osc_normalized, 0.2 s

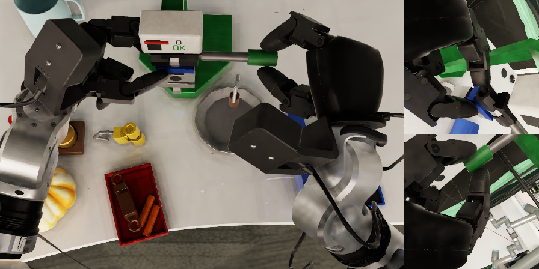R 315 -66 286, 64 44 -63, 76 -22 61, 16, tips 4 72 129, 2 96 125, -44 44 62. L 343 50 257, -20 -92 -33, -98 20 1, 17, tips 17 -70 128, 17 -90 131, -33 -36 59. Camera 65 55 777, 34 -6 -94, -18 -98 0

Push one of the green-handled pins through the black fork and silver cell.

[0.007, 0.024, 0.000, 0.000, 0.000, 0.000, 1.00, 0.000, 0.000, 0.000, 0.000, 0.000, 0.000, 0.000, 0.000, 0.000, -0.005, -0.007, 0.003, 0.004, -0.005, -0.008, 1.00, 0.000, 0.000, 0.000, 0.000, 0.000, 0.000, 0.000, 0.000, 0.000]
